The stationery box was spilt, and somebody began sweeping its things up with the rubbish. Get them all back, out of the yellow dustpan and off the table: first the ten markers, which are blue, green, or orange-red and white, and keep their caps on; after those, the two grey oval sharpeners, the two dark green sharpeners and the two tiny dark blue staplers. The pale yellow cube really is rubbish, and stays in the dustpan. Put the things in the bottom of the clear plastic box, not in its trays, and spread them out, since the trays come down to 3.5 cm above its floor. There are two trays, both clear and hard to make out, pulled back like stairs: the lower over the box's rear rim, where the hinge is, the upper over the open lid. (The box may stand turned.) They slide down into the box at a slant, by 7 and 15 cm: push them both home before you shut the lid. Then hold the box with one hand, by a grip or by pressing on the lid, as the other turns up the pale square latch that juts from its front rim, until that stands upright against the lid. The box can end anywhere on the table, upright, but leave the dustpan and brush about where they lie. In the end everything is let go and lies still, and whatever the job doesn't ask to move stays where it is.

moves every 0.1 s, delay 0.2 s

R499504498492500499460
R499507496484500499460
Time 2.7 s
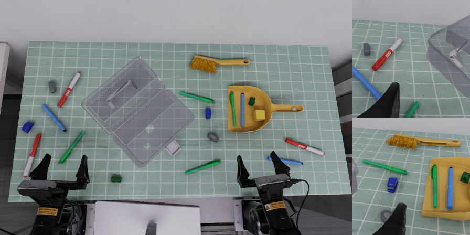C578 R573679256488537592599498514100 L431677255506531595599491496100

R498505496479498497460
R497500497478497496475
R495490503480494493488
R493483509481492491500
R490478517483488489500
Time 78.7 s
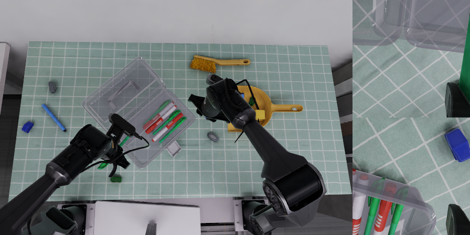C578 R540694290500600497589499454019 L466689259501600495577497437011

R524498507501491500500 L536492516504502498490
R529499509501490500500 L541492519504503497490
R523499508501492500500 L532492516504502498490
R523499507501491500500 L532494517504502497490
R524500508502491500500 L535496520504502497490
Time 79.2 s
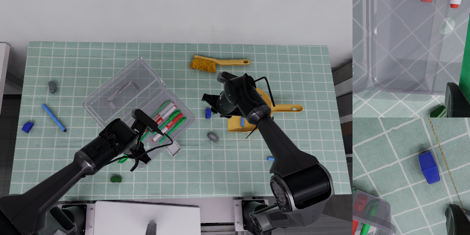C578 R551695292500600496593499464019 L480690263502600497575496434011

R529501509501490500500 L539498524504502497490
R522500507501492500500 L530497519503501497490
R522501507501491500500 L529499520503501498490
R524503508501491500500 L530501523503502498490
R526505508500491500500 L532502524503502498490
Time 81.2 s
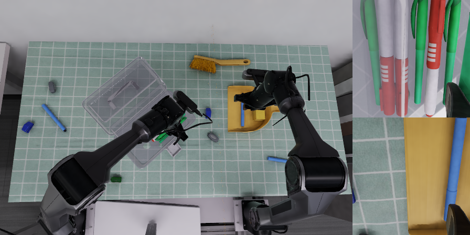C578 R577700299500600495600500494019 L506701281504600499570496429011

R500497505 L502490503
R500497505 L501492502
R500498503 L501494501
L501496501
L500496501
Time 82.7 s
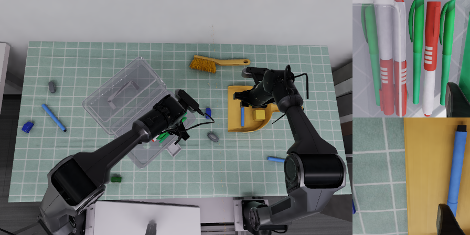C578 R577704302500600498600500494035 L508700281504600499570496428011

R498517497 L501515500498500502490
R498514496 L502513500
R498513496 L502512500
R498513495 L502513500
R498513495 L502514500
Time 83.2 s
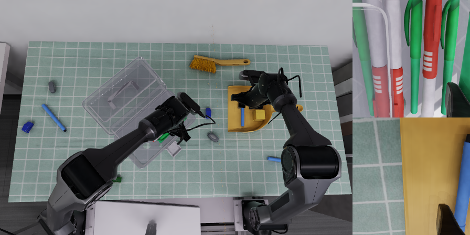C578 R578710303500600498600500494035 L508705280501600496569496428011

R498513495 L502514500
R498513495 L502515500
R498512494 L502514500
R497509494 L501513499
R497506494 L500511499
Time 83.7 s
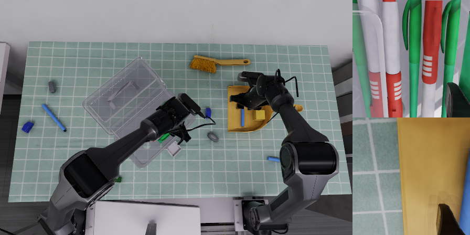C578 R578714303500600498600500494035 L509707280501600496569496428011

R497504494 L499510499
R497503494 L499509500
R497504494 L499509500
R498503496 L499507500
R498501498 L499505500
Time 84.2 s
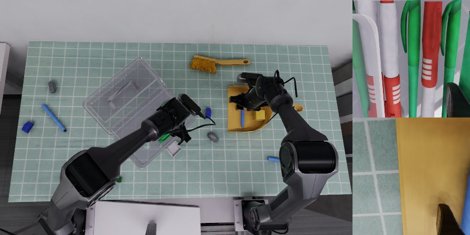C578 R578715302500600497600500494035 L509709280501600496569496428011

R499501499 L500502500
hold
hold
hold
hold
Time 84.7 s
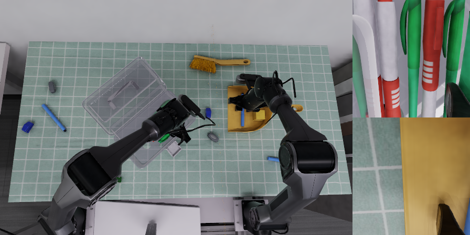C578 R577716301500600497600500494035 L509710280501600495569496428011

R500500500499500500464 L500500500500499501514
R500500500499500500464 L500500500500499501509
R500499500500500500480 L500499500500500500506
R500499501500500500491
R500499501500500500491
R500499500500500500491
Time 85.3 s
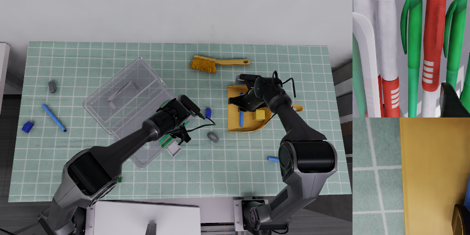C578 R577716301500600496600500494010 L509710280500600495570496428020

R500491500 L498486501502500498500
R500483500 L495474502503500496500
R498474500501501500491 L489457503505498494500
R496467500501502500491 L483446504507496493500
R489469498502504501491 L473451505506492494500
R482474496502506501491 L467460505505488495500
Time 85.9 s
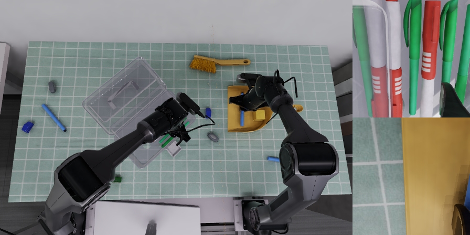C578 R577711301500600496600500494010 L507699281507600501570496429020

R478478494502507501491 L463468505503486496500
R484484495501506501491 L473480503502489498500
R482487494501507501491 L470484503501488499500
R479489492501508502491 L463486503500485500500
R476489491501509502491 L459487504499483500500
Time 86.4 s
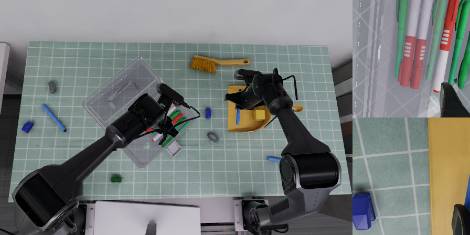C578 R570704300499600499599501487010 L497686282511599507579495439020

R473489489501510502491 L456486505500482500500
R472490489501510502491 L455486504500482499500
R474490489501510502491 L457488502501483499500
R474490489501510502491 L456489502500482499500
R473490489501510502491 L456490502500481500500
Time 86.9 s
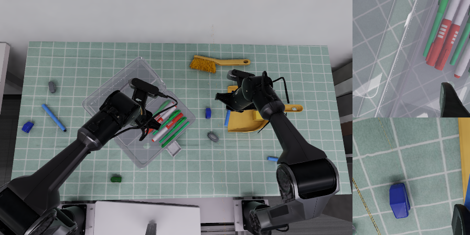C578 R558701297496600501597504476010 L481681284511599511591494460020

R475491490501510502491 L458491502499483500500
R474491490501510502491 L457494502499482500500
R472490489501511503491 L454496502499482500500
R475490490502510502491 L458498501499483500500
R474491491502510502491 L458499501499482500500
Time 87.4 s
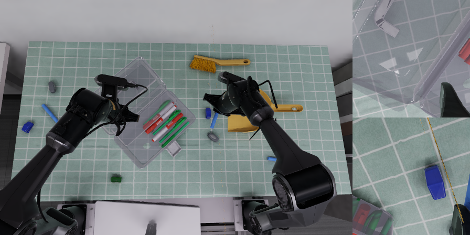C578 R548698294495600503594506465010 L466678285509599513598494480020

R473491491502510503491 L457500501499481500500
R475492491501510502491 L460500500499483500500
R474492492502510502491 L459501500499482500500
R472492493502510503491 L457503501499482500500
R474492496503509503491 L460503501499483500500
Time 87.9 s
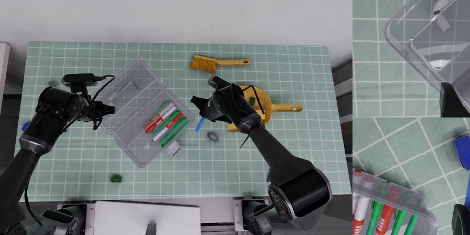C578 R535696289493600503588508452010 L447677287505599514600494507020

R473492497504510503491 L460508501497483500500
R471493497504510503491 L460512501495482500500
R473494498504509503491 L465514500494484500500
R474496499504509503491 L466520500493485500500
R474499499503509503491 L465523500493484500500
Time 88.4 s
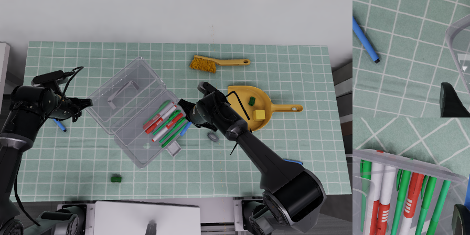C578 R525695285490599505581511443010 L433679288501599512596496527020

R473500499503509502491 L464524501493484499500
R472501498503509503491 L463525501494483499500
R472501498503509503491 L463526503495483499500
R474501498503509503491 L466524505496483499500
R482500500503507502491 L477517504498488499500
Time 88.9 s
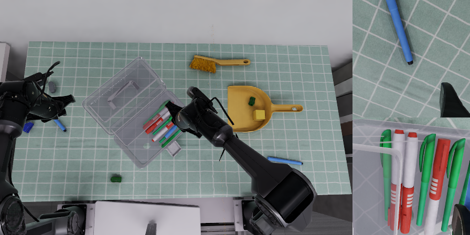C578 R513696282488599508573514434010 L418688287499600502588500547020

R490499503503504501491 L481514505500490499500
R496498505 L482514505500491499500
R499498506 L483514505500491499500
R499498505 L484513504501492499500
R499498505 L488510504501493499500
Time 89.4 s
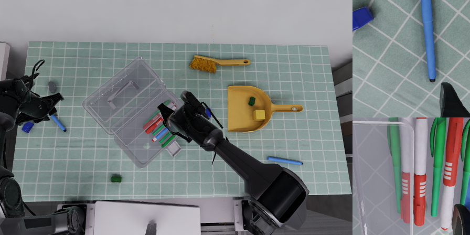C578 R508697280488599510568516429010 L408696288499600497580502560020

R499498504 L490509503501494499500
R500499503 L492508502501494499500
L492507503501495499500
L492507502501495499500
L492508502500495499500
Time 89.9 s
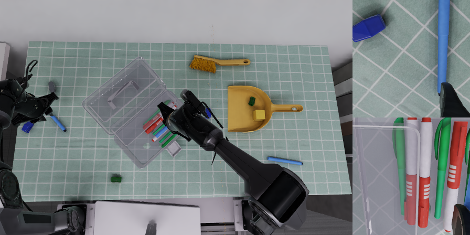C578 R507696282487598512568518429010 L404699288500600497576502565020

L494506502501495499500
L497504502501496499500
L498502502501497499500
L499501502
L499501502
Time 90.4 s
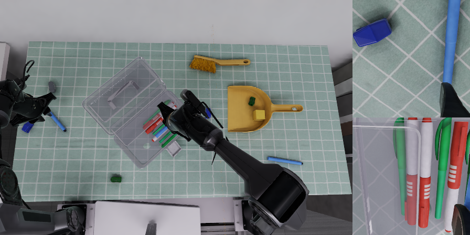C578 R507696282487598512568518429010 L402701288500600497574502567020

L499501502
hold
hold
hold
hold
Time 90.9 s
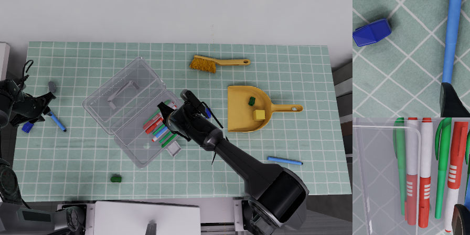C578 R507696282487598512568518429010 L402701288501600497573502568020

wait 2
R498507504 L501511501500500500517
R496515509 L501522502500500500517
R496520510 L502528502500500500509
R498519509 L503529499
R500516507 L503524498
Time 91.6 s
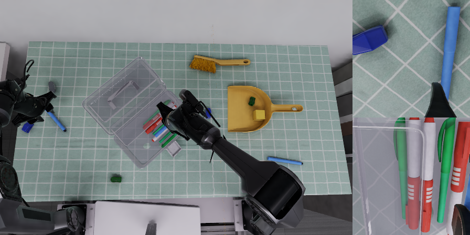C578 R506700283488599512569517429010 L401706290501600498572501569036

R502510505 L503515498
R503509503 L504513497
R504509501 L504512497
R504511501 L504513496
R504511500 L504512496
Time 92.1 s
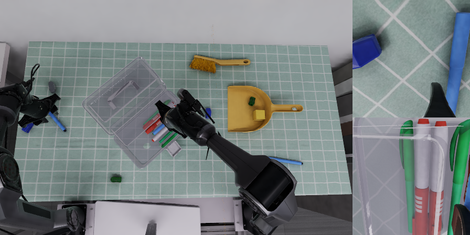C578 R505704285487598513568519429010 L401713291500600499572501570036

R505511500 L504512496
R505511500 L504511496
R505510500 L504510496
R505507500 L504508496
R505505499 L504505496
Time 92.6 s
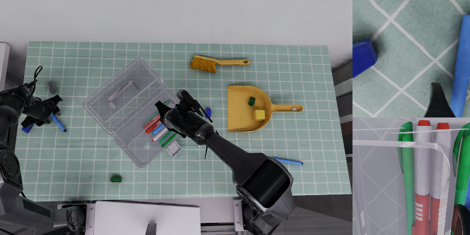C578 R505707286487598513568519429010 L401716291500600499572501570036

R505504499 L504503496
R505503499 L504503496
R505503499 L504503495
R504503499 L504503495
R502502499 L504502496
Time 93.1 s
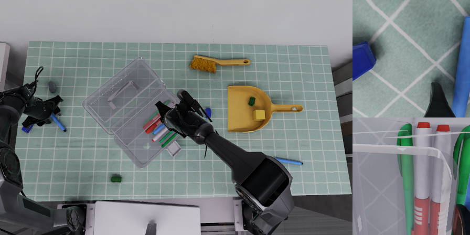C578 R505708286487598513568518429010 L401717291501600498572501570036

L504502497
L503502497
L503502497
L502501497
L502501497
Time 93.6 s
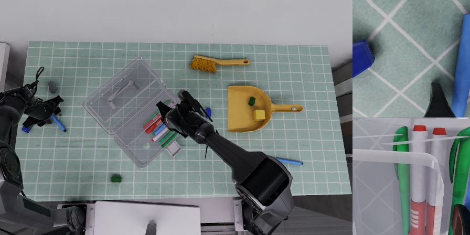C578 R506709286487598513568518429010 L402717291500600499572501569036

L501501497
L501501497
L500501498
hold
R500500499499501500514 L500501499500501500464
R500500500499501500509 L500501499500500500464
R500500500500500500505 L498501499499500500479
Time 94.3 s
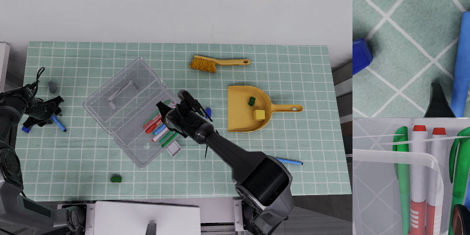C578 R506709286487598512568518429012 L403717291500600499573500569022

L497501499499499500490
L498501499500500500490
L498501500500500500490
hold
R501489497 L499488499
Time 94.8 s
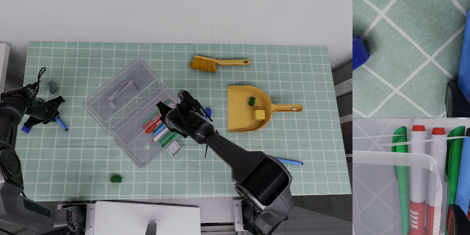C578 R506709286487598512568518429019 L403718291501600499573500569010

R502480495 L500475499
R503469493500501500500 L511458498500505500490
R504462491 L521443501501509501490
R512464490499503500500 L528442506505513502491
R520470489499505501500 L533449507507515502490
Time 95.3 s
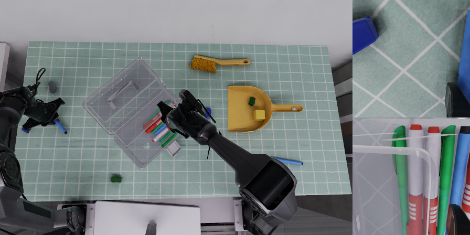C578 R507703285488599512568517429019 L406711287502600494574503567010

R525475488498507500500 L533456505507516502490
R533485487497509500500 L533459505508516502491
R536492486497510500500 L533460504509516502490
R537497486497510500500 L533460504510516501490
R537499486497510500500 L534460503510516501491
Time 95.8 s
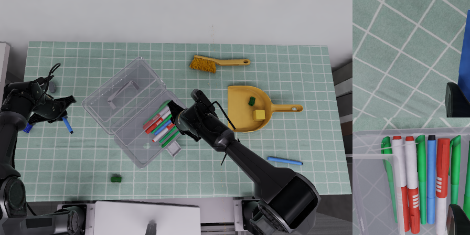C578 R515694281488599512563517424019 L418698287501600497585501552010

R537500487497510500500 L535461502510516501491
R536500488497510500500 L534461502510516501491
R537500487498510501500 L536465502510517500491
R539501487498510501500 L539468503511518500491
R534501489499509501500 L535472503510516500491
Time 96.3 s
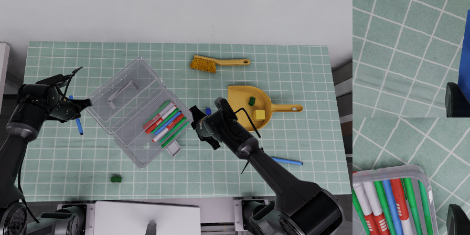C578 R533694275491599507551511415019 L434686286501600505595497530010

R534501490499509501500 L536476503508516500491
R536501489499509501500 L539478503507517500491
R533501490499508500500 L536480503506516499491
R533501490499508500500 L538483502506516499491
R536501489499508500500 L540487502505517500491
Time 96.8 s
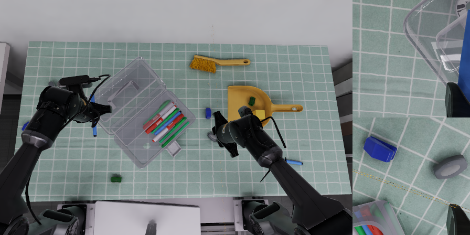C578 R547695271492600505540508409019 L448682286503600509599496510010

R533501489499508500500 L537489502504516500491
R534502488499508500500 L538491502504517500491
R536502487499509500500 L540493502504518499491
R533502488499508500500 L538493502505516499491
R534502487499508500500 L540495502505516499491
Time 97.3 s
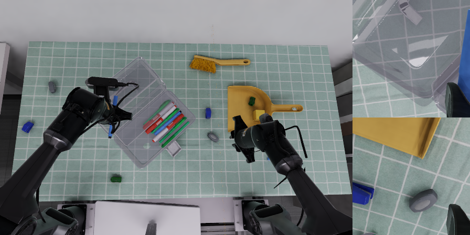C578 R563696267494600504527506404019 L464682284505600508599497484010

R537502487498508500500 L542496502505517499491
R534502487498507499500 L539495503505516499491
R534502486498507499500 L541496503505517498491
R536502484497508499500 L544496503505518498491
R533502485497507499500 L541496504505516498491
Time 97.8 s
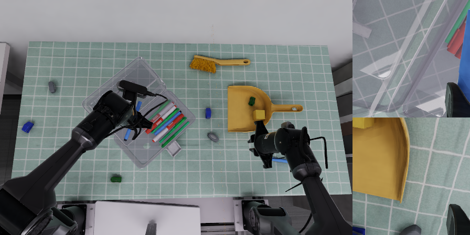C578 R578697263495600504514505401019 L479685282505600506593498463010

R534502484497508499500 L542498504505516498491
R536503484497508499500 L544499503504517498491
R534503485497507499500 L541499503504516499491
R534504484497507499500 L539504502503515499491
R533504484496507499500 L536508501502514499491
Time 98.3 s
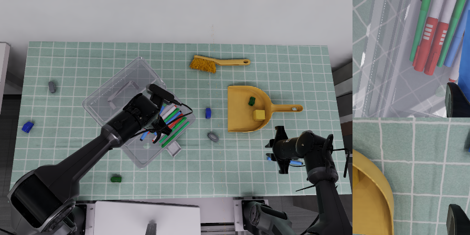C578 R593697259496600503501503400019 L494690282505600505582499443010

R532504485496506499500 L533510502502513499491
R523503490497503499500 L525504502503510499491
R520502493498503499500 L519498503503506498491
R519501495499503499500 L515493504503504498491
R519501495499503499500 L512492505503504498491
